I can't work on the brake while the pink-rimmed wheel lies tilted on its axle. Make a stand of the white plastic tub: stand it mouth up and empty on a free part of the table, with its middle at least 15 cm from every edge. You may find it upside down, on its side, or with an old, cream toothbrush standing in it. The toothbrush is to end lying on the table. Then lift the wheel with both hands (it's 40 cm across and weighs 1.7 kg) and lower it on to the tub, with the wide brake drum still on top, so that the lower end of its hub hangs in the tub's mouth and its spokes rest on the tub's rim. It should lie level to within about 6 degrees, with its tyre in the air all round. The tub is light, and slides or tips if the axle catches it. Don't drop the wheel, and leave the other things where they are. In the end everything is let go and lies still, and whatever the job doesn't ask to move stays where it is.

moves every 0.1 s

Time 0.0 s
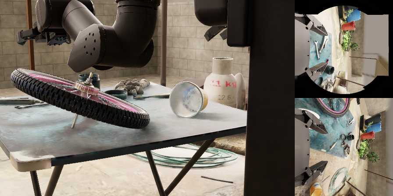C511 R557517612438560552563499577108e625502509 L415515577458526587590499543109e487512452

R498503495502496496500
R496507489504492493500
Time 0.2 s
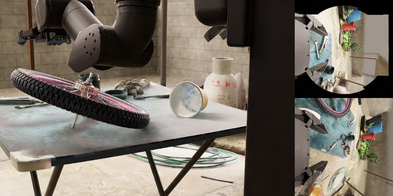C511 R557517612439560551562496578108e626502509 L415515577458526587590499543108e487512452

R494512481505486488500
R494516476506483485500
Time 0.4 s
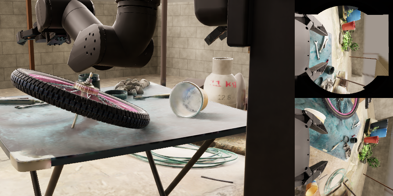C511 R556519608439564548552486585108e633497509 L415515577458526587590499543108e487512452

R492518473507481483500
R492520470507480482500e540465520
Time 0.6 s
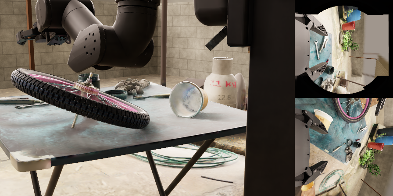C511 R554523603442569543538476589108e641491511 L415515577458526587590499543108e487512452

R491519470507479482500e536464528
R492519470507479482500
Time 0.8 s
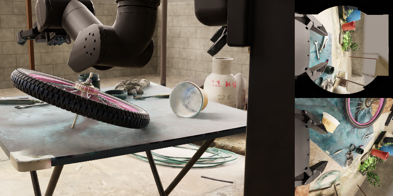C511 R552526598445574539521467592108e648483518 L415515577458526587590499543108e487512452

R491519470507479482500
R490518469507479482500
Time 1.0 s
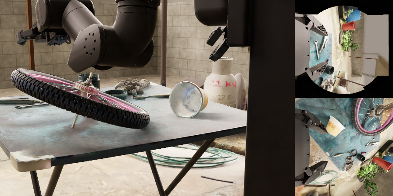C511 R551530593450579536503460592108e652477527 L415515577458526587590499543108e487512452

R490518469507479482500
R490517470508478483500
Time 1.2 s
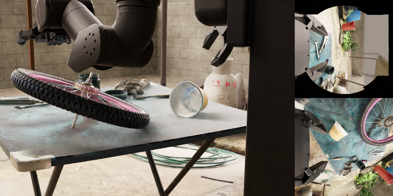C511 R549534587455583533485456589108e653472539 L415515577458526587590499543108e487512452

R490516471508478483500
R490516471508479482500
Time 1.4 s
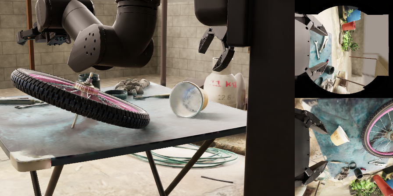C511 R548537583460586532471455585108e651468549 L415515577458526587590499543108e487512452

R489514473509478482500
R489516472510476480500e455524537
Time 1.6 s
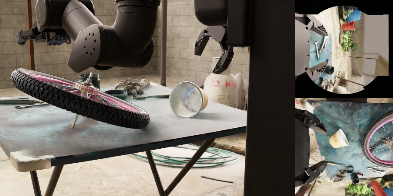C511 R546538579463588531460455580108e646469558 L415515577458526587590499543108e487512452

R492518472511475478500e457530525
R492520468511474478500e459533516
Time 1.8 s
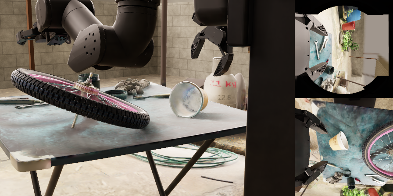C511 R544541575470590531444457571108e639474562 L415515577458526587590499543108e487512452

R492517471510477481500e466528509
R494514476508482485500e474523504
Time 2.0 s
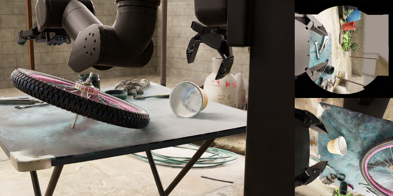C511 R543544569477592533429461559108e633479563 L415515577458526587590499543108e487512452

R496509488504491493500
R498502498
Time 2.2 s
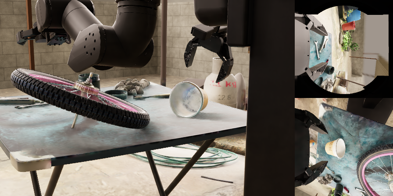C511 R542545567479592533425463555108e631481563 L415515577458526587590499543108e487512452

hold
hold
R498508504
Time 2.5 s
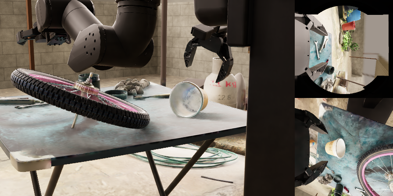C511 R542546568479592533425463555108e631481563 L415515577458526587590499543108e487512452

R496516506501499499500
R494526510502498499500
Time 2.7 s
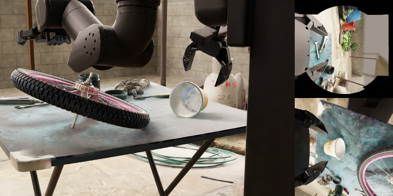C511 R541550569479592534424463554108e631481563 L415515577458526587590499543108e487512452

R492532512502497500500
R493533514
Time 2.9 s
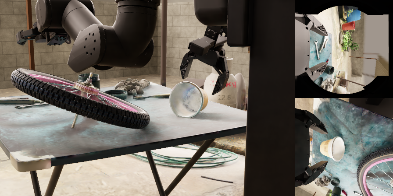C511 R540555571478591534423462552108e630482563 L415515577458526587590499543108e487512452

R493532513
R494526511
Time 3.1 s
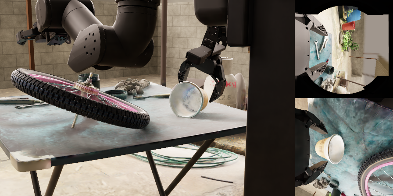C511 R538563574478591534423462551108e629484563 L415515577458526587590499543108e487512452

R496521508
R497514505
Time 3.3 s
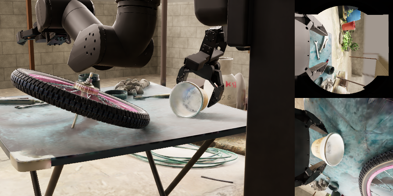C511 R537567575478591535423462551108e628485562 L415515577458526587590499543108e487512452

R498510503
R499505502500500500493
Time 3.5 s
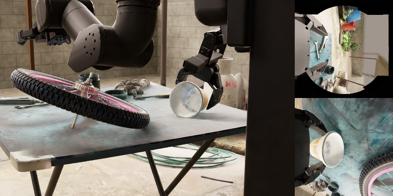C511 R537568576478591535423462551108e627485562 L415515577458526587590499543108e487512452

R500502500500500500493
R500501500500500500486e502503495
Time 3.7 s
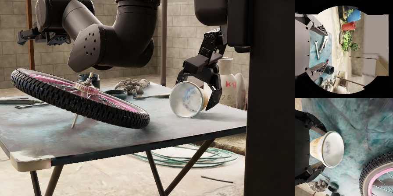C511 R537568576478591535423462551102e627486562 L415515577458526587590499543108e487512452

R501501500500500500486
R502502499500501499486
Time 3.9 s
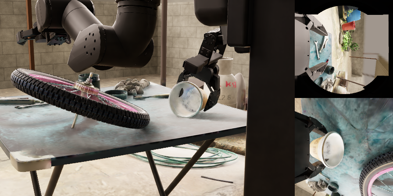C511 R537568576478591535423462551096e628486561 L415515577458526587590499543108e487512452

R501501499500500499486
R500501499499500500493
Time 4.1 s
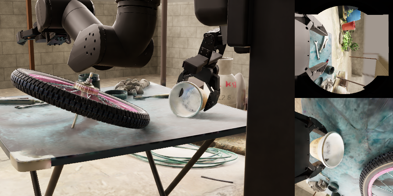C511 R537568576478591535423462551096e627486561 L415515577458526587590499543108e487512452

R501501499500500500493
R502501500500500499493
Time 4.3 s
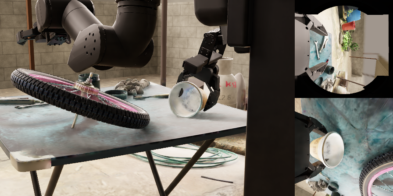C511 R537568576478591535423461551096e628486561 L415515577458526587590499543108e487512452

R502501500
R501501500
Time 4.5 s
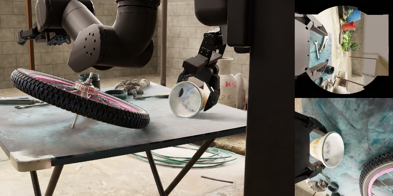C511 R537568576478591535423462551096e628486561 L415515577458526587590499543108e487512452

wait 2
R501492500 L498500487500499499500
R501483500 L496500474500499497500
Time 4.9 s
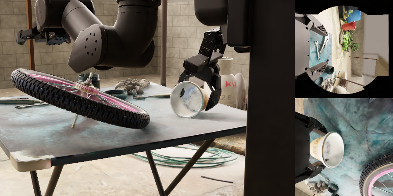C511 R538567575480592534423464552096e628485562 L415515574458526587590498544108e487512450

R493469502496501505490 L492501456501498495494e498496462
R486459504492502510490 L489501444501497494494e499493452
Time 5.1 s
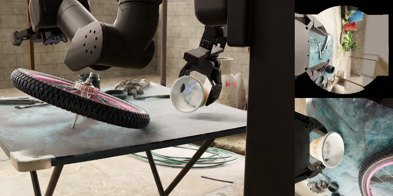C511 R537562574477593529424464555096e630482563 L413515565459527587589493545106e487511442

R480459509487503514490 L487503435499497495491
R478466508483504516490 L489501434500497494493
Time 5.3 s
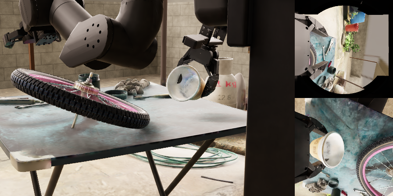C511 R533556574468593518429465561096e634476565 L411515553459529586588489546101e489509433

R477469512482505517490 L488501432500497493492
R478471513482505517490 L488502432500496493494e512482454
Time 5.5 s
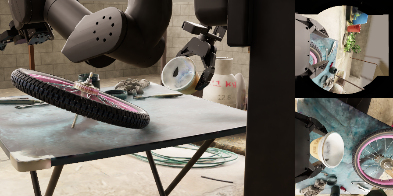C511 R528551574457590504435466568096e637471566 L409515540459530586587483547097e492507425

R480479514483505517490 L491503431501495492493e515479454
R482486514483505516490 L495506430500496492495
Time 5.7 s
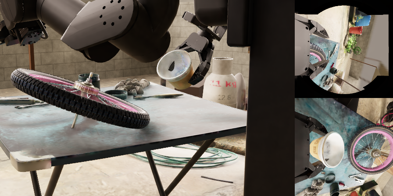C511 R524547576446584493442468575096e640467566 L408515526459532585584478549093e496503417

R483495512482505515490 L504509432500495489493
R483500512482505515490 L511511434501494487495
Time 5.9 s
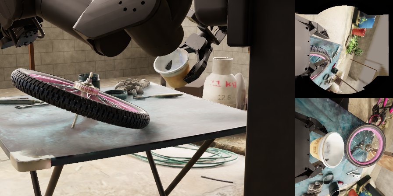C511 R520546577437576484447473581096e640468565 L409517513459535584580470551090e502499411

R482508509481505515490 L524513440501493485494e539471468
R482513508480505515490e486541481 L532517443501492483500e542464467
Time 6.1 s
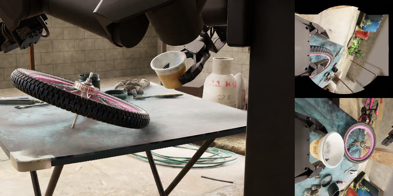C511 R517547578428565475452479585096e638474562 L414519502459538583574460554086e510493405

R481518507480506516490e478548478 L544522452501493482500
R480520508480506516490 L550523461501493481500
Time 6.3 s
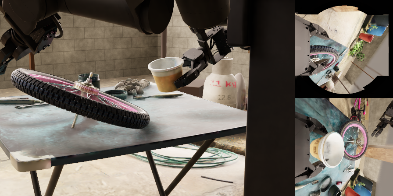C511 R513551579420552469457487589096e634483558 L423523493460542582565450557085e520486401

R483524507483505512490 L556522472502493481500e546456484
R484524508487504510490 L558522477502493481500e534440474
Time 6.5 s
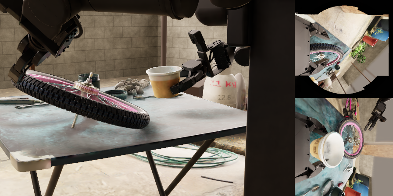C511 R511555580416543467460493591096e628490555 L431525489461544581558443559085e527481399

R490519505493502506490 L564527479501494480500
R495517504 L565527480501494480500
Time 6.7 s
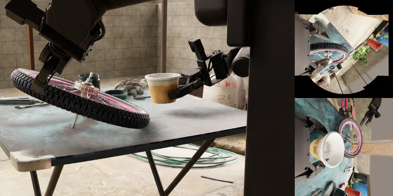C511 R509560580414537465462498592096e622495554 L446532484465549579544434561085e533466393

R497507504 L558522483502494482500e513445486
R497501502 L552520485501494484500e507454489
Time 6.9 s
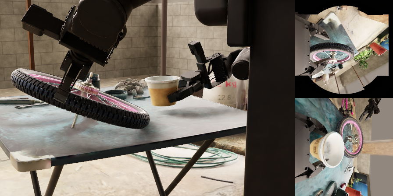C511 R509562580414537465462498592096e620496553 L456535481467552579533428561085e536456391

R497497502 L541516488501496487500
R498497501 L531512491501497490500
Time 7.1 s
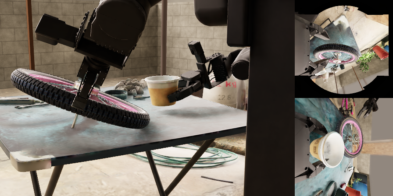C511 R509562580414537465462498592096e620496553 L464538478469554578526426562085e537450390

R498498501 L515506495500498495500e497488496
R498498501 L505503498e494492495
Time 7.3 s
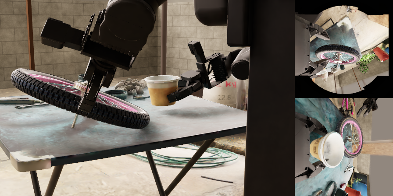C511 R509562580414537465462497592096e620496553 L466539478470555578523425562085e537448390

R499498501 L502501499
hold
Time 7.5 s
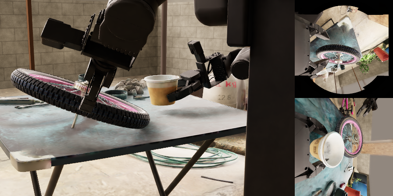C511 R508561581414537466462497592096e620496553 L466539478470555578523425562085e536448389

hold
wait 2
R500504500500500501490
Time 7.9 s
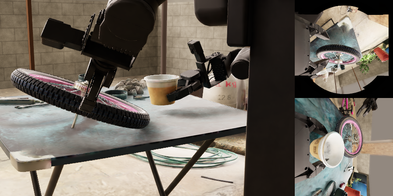C511 R508561581413537466462496592096e620496553 L466539478470555578522425562085e536447389

R500509500
R500513500500500502490
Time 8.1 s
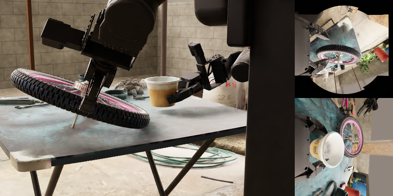C511 R509563581413536466462496592096e618497553 L466539477470555578522425562085e536447389

R499514500500500503490
R499513500
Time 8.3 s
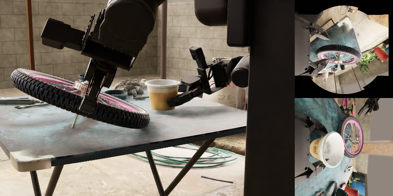C511 R509566581412534466462495592096e615499552 L466539477470555578522425562085e536447389

R499510499499500501490
R499504500
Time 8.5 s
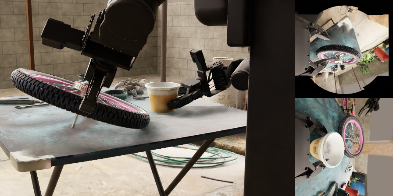C511 R509568581412533466462495592096e613500552 L466539477470555578522425562085e536447389

R499502499
hold
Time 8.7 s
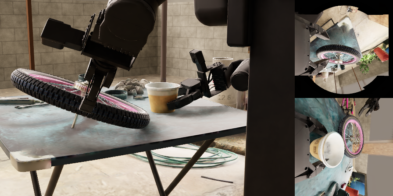C511 R508568581412533466462495592096e613500552 L466539477470555578522425562085e536447389

hold
R500500499500500500514
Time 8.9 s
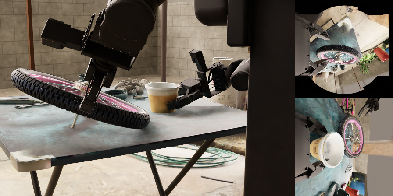C511 R508568581412533466462495592096e613500552 L466539477470555578522425562085e536447389

R500500499500500500514
R500500499500500500511
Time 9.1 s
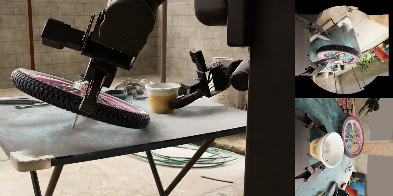C511 R508568581412533466462495592105e613500552 L466539477470555578522425562085e536447389

R500501500500500500506
hold
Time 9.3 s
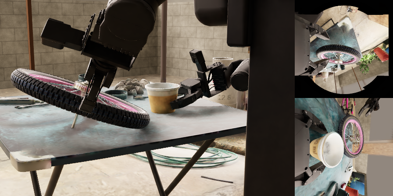C511 R508568581412533466462495592108e613500552 L466539477470555578522425562085e536447389

hold
hold
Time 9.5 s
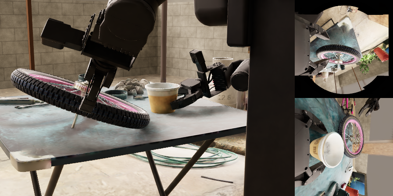C511 R508568581412533466462495592108e612500552 L466539477470555578522425562085e536447389

hold
R509496504
R518493507
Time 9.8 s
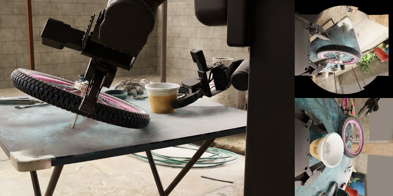C511 R510567582412533465462495592108e614499552 L466539477470555578522425562085e536447389

R532489514
R539487516
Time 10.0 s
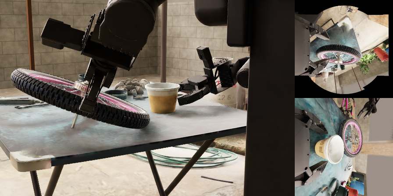C511 R517564584412533465462495592108e618497553 L466539477470555578522425562085e536447389

R541481525499501498500
R537476531498501496500
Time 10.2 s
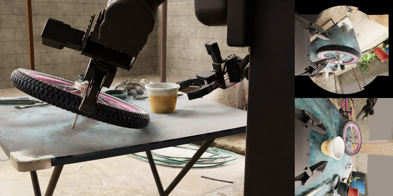C511 R525560589412534465462497593108e623493555 L466539477470555578522425562085e536447389

R527469541496502493493
R517464547494503491493
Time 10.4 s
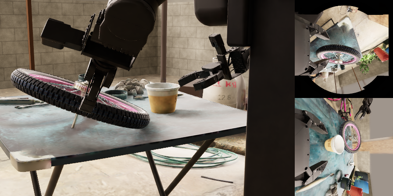C511 R529556595413536465464502593108e627490557 L466539477470555578522425562085e536447389

R490463537494503490486
R466466525493504489486
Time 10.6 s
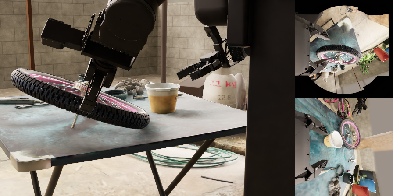C511 R527548605416542466468513594099e628484563 L466539477470555578522425562085e536447389

R448477500494502491486e486500512
R442487486496501494489e478511506
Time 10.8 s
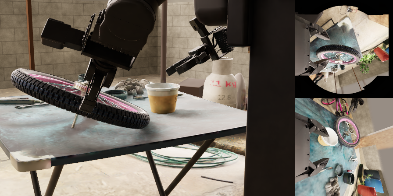C511 R517545604419547465471519594090e625484566 L466539477470555578522425562085e536447389

R438493476496501497493
R439497474497501497500
